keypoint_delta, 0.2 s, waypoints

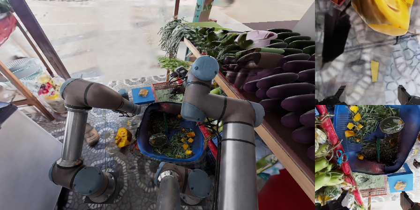R 151 480 482, 1 86 51, -100 1 -1, 88. L -254 1034 731, 0 100 0, -100 0 -4, 87. Camera 1163, 2 77 64, 100 -3 0

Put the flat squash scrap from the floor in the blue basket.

L486585491496500499505500499
